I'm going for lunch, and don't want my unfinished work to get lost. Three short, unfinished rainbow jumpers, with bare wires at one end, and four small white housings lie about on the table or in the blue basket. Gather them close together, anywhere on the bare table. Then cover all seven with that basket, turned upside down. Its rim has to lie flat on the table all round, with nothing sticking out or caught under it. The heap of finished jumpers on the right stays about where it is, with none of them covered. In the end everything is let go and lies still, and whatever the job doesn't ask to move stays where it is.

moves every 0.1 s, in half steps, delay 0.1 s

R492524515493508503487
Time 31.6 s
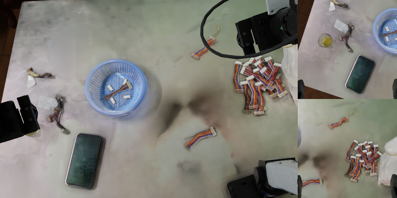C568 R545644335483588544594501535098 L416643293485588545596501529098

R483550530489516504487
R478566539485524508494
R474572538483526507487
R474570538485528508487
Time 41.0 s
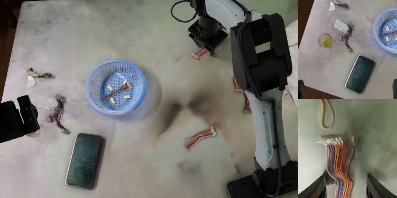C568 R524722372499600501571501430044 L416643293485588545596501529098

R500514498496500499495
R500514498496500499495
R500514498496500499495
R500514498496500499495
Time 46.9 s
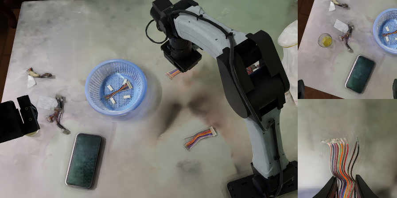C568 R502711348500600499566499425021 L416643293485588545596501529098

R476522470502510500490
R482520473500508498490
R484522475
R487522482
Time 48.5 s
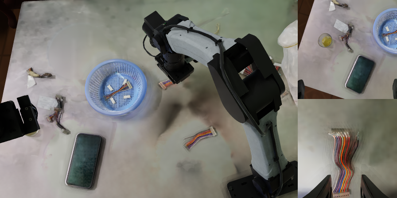C568 R498718345498600501562502422033 L416643293485588545596501529098

R498520486
R501516492
R503514496
R504512499
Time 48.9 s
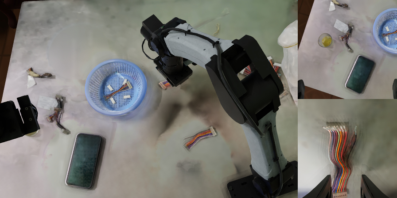C568 R498719343499600500562501422033 L416643293485588545596501529098

R504508499
R502504500
hold
hold
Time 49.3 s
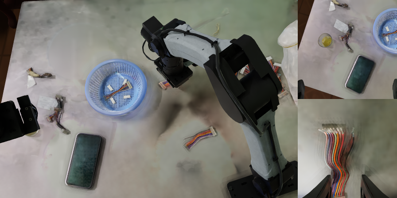C568 R498720343500600500562500422033 L416643293485588545596501529098

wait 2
R504464490
R507430481
R515426458502502502505
R512424449509504507505
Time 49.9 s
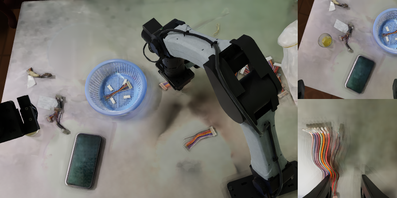C568 R500718339503600496562495422036 L416643293485588545596501529098

R518436438509504507500
R523458431507506505500
R526472427505506505500
R525476433505506505500
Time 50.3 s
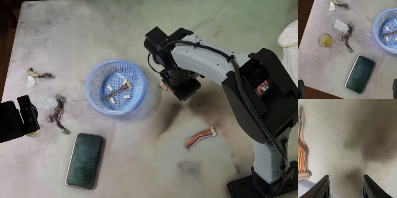C568 R505713326503600497562496421037 L416643293485588545596501529098

R523476433507508507508
R523476431507508507508
R515476454505506507500
R512478461505508507500
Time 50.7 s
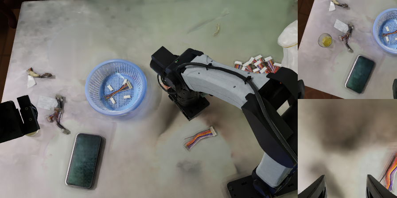C568 R509712314503600498560496420045 L416643293485588545596501529098

R512482459505508507500
R510482465505506505500
R507482471505506507500
R509484471505506507500
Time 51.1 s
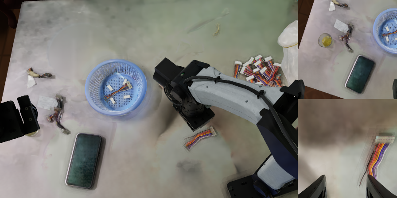C568 R511712309503600498558497419045 L416643293485588545596501529098

R508484477505506507500
R503482480505506507500
R503484480505506507500
R503486482503506505500
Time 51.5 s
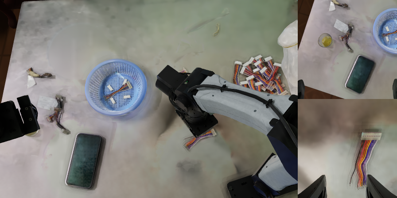C568 R513711304503600498557497418045 L416643293485588545596501529098

R502486484503506505500
R504486484503506505500
R504486484503506507500
R504486486505504507500
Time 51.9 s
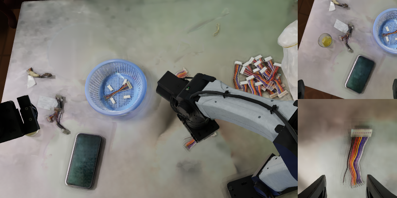C568 R514711302502600499555498416045 L416643293485588545596501529098

R504486484503504505500
R502486488503502505500
R501486496503502505500
R500488498503502505500
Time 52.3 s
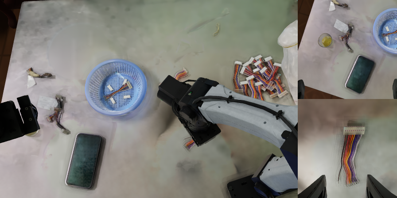C568 R514711300502600499554498416045 L416643293485588545596501529098

R500488500503502505500
R500488500503500505500
R500488500503500505500
R500490500
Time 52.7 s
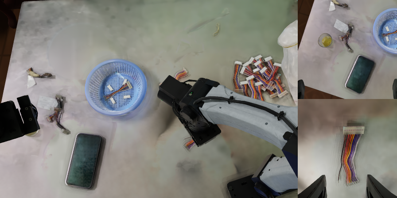C568 R514710300501600500553500415045 L416643293485588545596501529098

R500494498
hold
hold
hold
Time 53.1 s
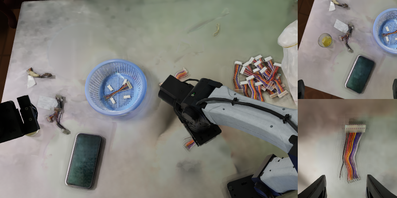C568 R514710300500600501553501415045 L416643293485588545596501529098

R503518496
R505538497
R505552497
R502556498
R503554496
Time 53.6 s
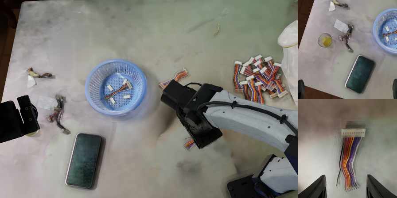C568 R515716299498600502553502415045 L416643293485588545596501529098

R505550497
R505540497
R505536497
R505528497496502497495
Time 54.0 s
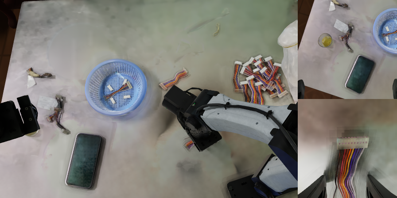C568 R515722299499600501553502415045 L416643293485588545596501529098

R505528497496502497495
R505528497498502498495
R505528497498502498495
R507526497498502498495
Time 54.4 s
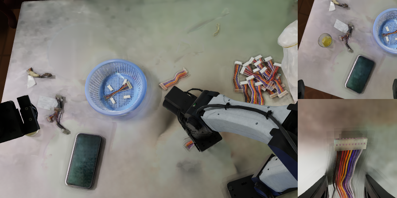C568 R516722298499600501553501415039 L416643293485588545596501529098

R504526499498500498495
R504526501499500496495
R504526501499500496495
R502522502498500498495
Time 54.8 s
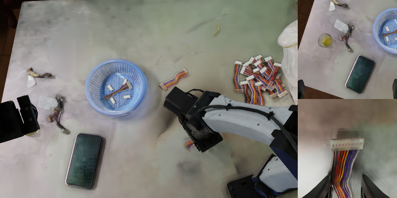C568 R516722298499600501553501415033 L416643293485588545596501529098

R504522501499500496495
R502520502498500498495
R502520502499500496495
R502520502499500496495
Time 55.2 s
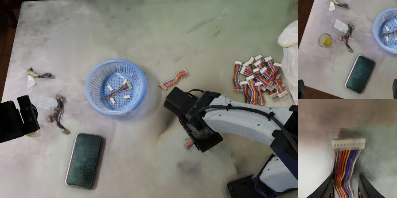C568 R516722298498600501553501415027 L416643293485588545596501529098

R504520503499500496495
R504520503499500496495
R504520503499500496495
R504520503499500496495
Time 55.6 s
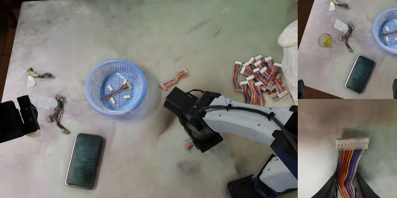C568 R516722298498600501553501415020 L416643293485588545596501529098

R502518502499500496495
R504518503499500496495
R504518503499500496495
R502518502499500496508
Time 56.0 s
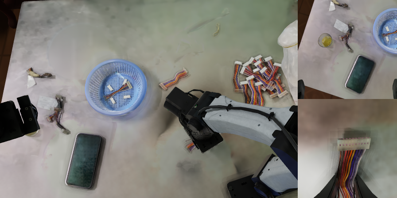C568 R516722298498600501553501415019 L416643293485588545596501529098

R504516503
R504516503
R501492504
R499468504
R495432509
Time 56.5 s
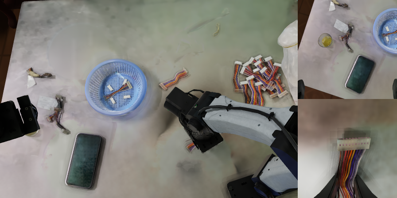C568 R518721296502600498553497415019 L416643293485588545596501529098

R476398523507500507500
R467420529510500512500
R472458524509500509500
R483486516
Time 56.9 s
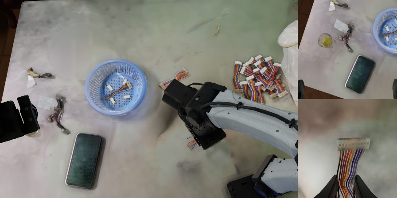C568 R517710297501600499553499415019 L416643293485588545596501529098

R488490512
R486490512
R486490512
R490492511
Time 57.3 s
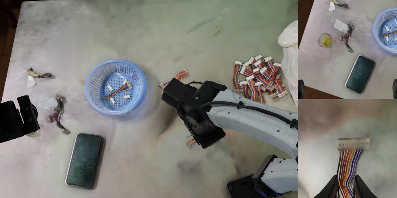C568 R516709298500600500553500415019 L416643293485588545596501529098

R495498505
hold
hold
hold
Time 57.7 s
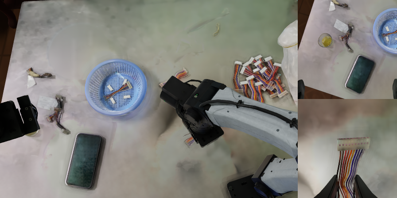C568 R515708299500600501553501415019 L416643293485588545596501529098

hold
hold
R491500529500498500490
R483500558500496500490
R482502566500494500482
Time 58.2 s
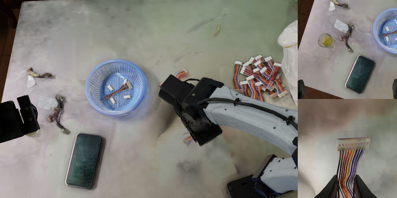C568 R513708302500600500552500415018 L416643293485588545596501529098

R481502572500490502482
R478502578502490502482
R477502581502488502490
R477502581502488502490
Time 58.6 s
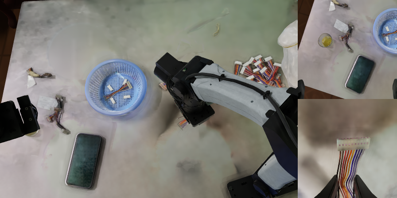C568 R510709315501600500554499416018 L416643293485588545596501529098

R477502583500488502490
R484502562500488502490
R488508553500488500490
R490510551498488500490
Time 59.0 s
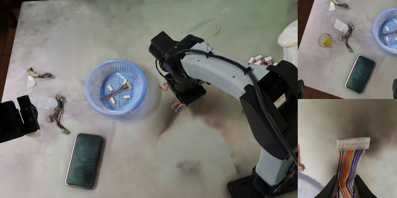C568 R505709326499600501558501418018 L416643293485588545596501529098

R494508540500492500490
R499516532498490500490
R497522530500490500490
R498522526500492500490
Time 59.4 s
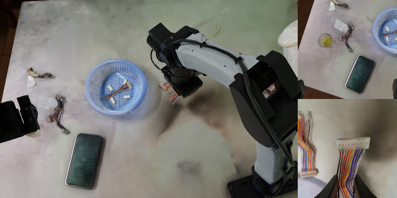C568 R504711332500600500561500421018 L416643293485588545596501529098

R499524518
R497522518
R499522518
R502522512
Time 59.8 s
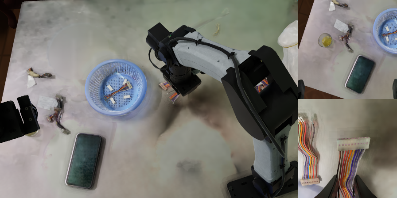C568 R503715334500600499562499422018 L416643293485588545596501529098

R504520511
R505522507
R507526505
R510528502
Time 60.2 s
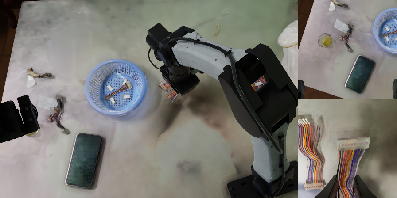C568 R502716336499600501562501422018 L416643293485588545596501529098

R512526498
R515522494496498497514
R515520492496498497514
R515518492496498497511
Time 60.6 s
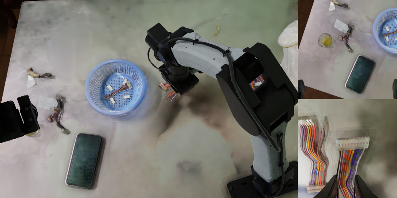C568 R502717336498600502563502422030 L416643293485588545596501529098

R515518492
R515518492
R513514494
R507510495
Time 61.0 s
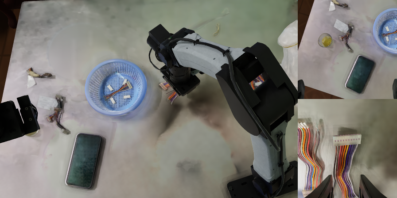C568 R503719336499600500563501422030 L416643293485588545596501529098

R505504497
R502502498
hold
hold
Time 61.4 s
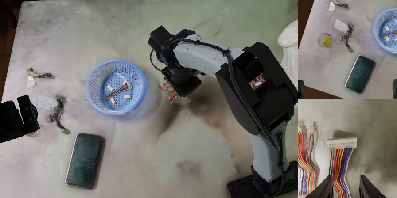C568 R504719335500600500563500423030 L416643293485588545596501529098

hold
R502470500 L514522516495508503483
R504440501 L525544532489518506483
R501418506 L533558537485522508492
R505400523511498506500 L532566539483522507484
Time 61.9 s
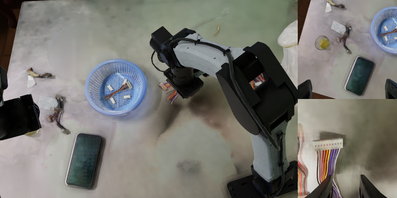C568 R506717333504600494563493423030 L420648297487589544597503522081

R518392525517498507500 L532568541482522509484
R535392524517496505500 L534572542482522509492
R525412522517496505500 L524554528485516508500
R535424524517496505500 L524554528485518508484
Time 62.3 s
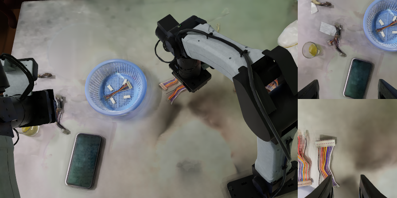C568 R512706334504600497563495423030 L425658304490592538599507510065

R550430518516494502500 L527558537486520510484
R566426516514494500500 L536570542484526510492
R551438508512494500500 L526558528485520508500
R554446504510492500500 L524556526485520508483
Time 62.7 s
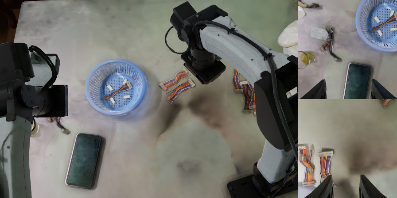C568 R521698337504600502563499423030 L430667311491594533599510499049

R561446501509492497500 L529556535487524508484
R577440500509492495500 L536570540485528508493
R557448501510492498500 L528558527485522508500
R551452500510492498500 L528558527485522508493
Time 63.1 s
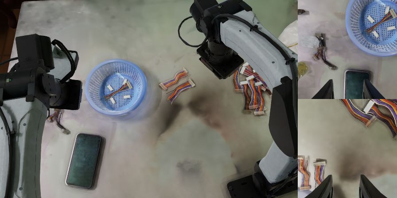C568 R531692338506600504564499423030 L435675317492595529599512488034

R551454496509492497500 L531558535487524508493
R561450495509494495500 L538568542487528508500
R545456497509494497500 L528552531489524506500
R543456499511492496500 L528548531489526506500
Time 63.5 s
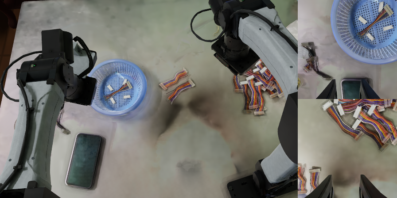C568 R540688338508600505565499424030 L440685323493597523596513476027

R547456499511492496500 L530550539489530506500
R545454499511492496500 L532548543489530504500
R547452499511492494500 L533542548489536504500
R544452501513492494500 L535536550491540505500
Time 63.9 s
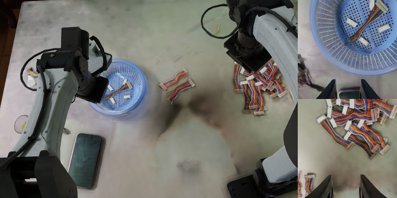C568 R547686338510599507567498426030 L444695327494599515592511463027

R532456503513492496500 L528524539493534503500
R528454502513492494500 L528526531490536502500
R526456502513492494500 L526520530490538500500
R524456504513494494500 L524516528494534499500
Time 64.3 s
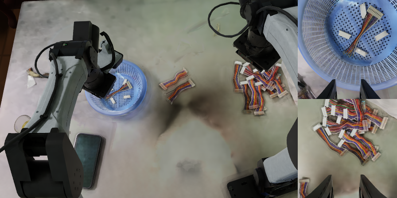C568 R552684338512599508569497428030 L447700332494599510585510448027

R522456503515494494500 L525518524492536499500
R520456503515494494500 L525514522490538496500
R518458503515496496500 L525514522490536496500
R516460502515498496500 L525514520491536495500
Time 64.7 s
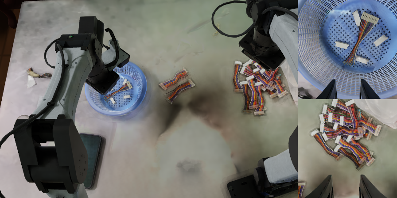C568 R555681338515598511571497429030 L448703335496600505576507436027

R514464502512498498500 L526512518491536495500
R512464502510498498500 L524512518493536495500
R510466502510498498500 L522508514495528495500
R506466503512498498500 L522508514495524495500
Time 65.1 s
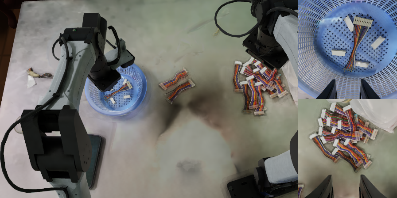C568 R557681338516598512571497430030 L450705336497600500567502426027

R504466503512498500500 L522508516497522493500
R502468500510500500500 L522508516497518493500
R502468502510500500500 L519506509499514496500
R500470502510500500500 L517504507501510496500
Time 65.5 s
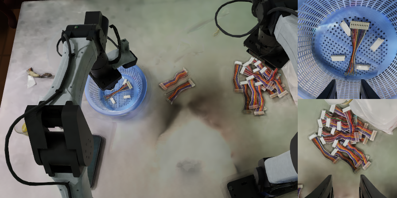C568 R557680338517598512572497430030 L451706338498600498562500421027

R499472504510500502500 L517502507501508496500
R500480502508500501500 L516502502499506496500
R500490502 L516502504499506496500
L513502506
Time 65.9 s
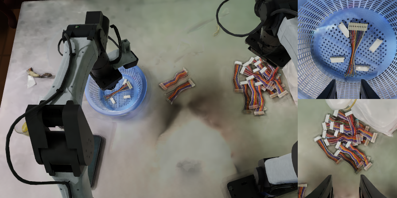C568 R558677338516597517572501430030 L452706338499600499560500420027

L510500504
L504500501
hold
hold
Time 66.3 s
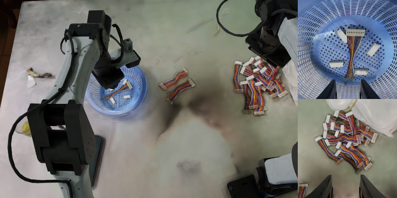C568 R558676339516597518572501430030 L453706338500600499559499419027

hold
L502522500500506502500
L506544499500512502500
L505544493498512502500
L505554481494512501500
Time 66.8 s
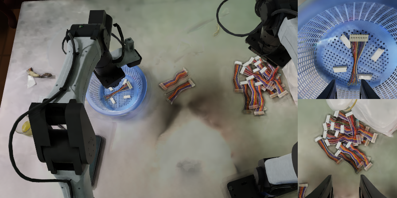C568 R558676339516597518572501430030 L454709340500600501556500417027

L503554482494512501500
L505554483494512501500
L503542480492510501500
L501538480494506501500
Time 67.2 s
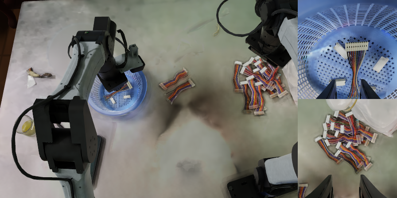C568 R558676339516597518572501430030 L455715340500600500551500414027

L499536484494504501500
L499536482494502501500
L499534482
L499534480
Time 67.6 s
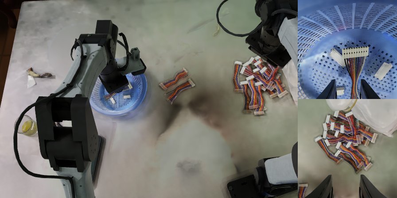C568 R558676339516597518572501430030 L455718340500600500550500413027

L499534478
L499534478494500501500
L499528478494500501500
L499522480
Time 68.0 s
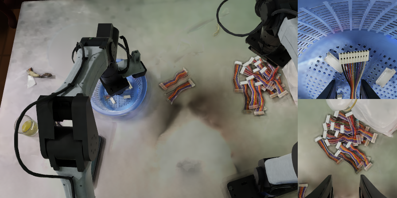C568 R558676339516597518572501430030 L455720339500600500550500413027

L499522480
L499522480
L499522480
L499522480
L499522480494500501500
L499522480494500501500
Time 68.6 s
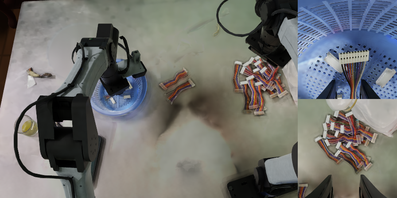C568 R558676339516597518572501430030 L455720339500600501550501413027

L499522480494500501500
L499520482494500501500
L499522480492500501500
L499522480492500501500
L499522482492500501500
L499518482494500501500
L499514482494500501500
L499514482492500501495
L499514482492500501495
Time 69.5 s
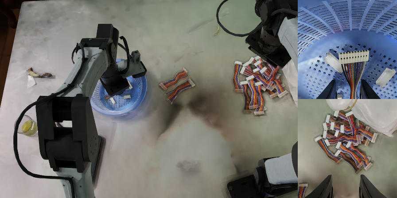C568 R558676339516597517572501430030 L455720339500600501550501413025

L499514484494500501495
L496514485495500503495
L496514485493500503495
L496514485493500503495
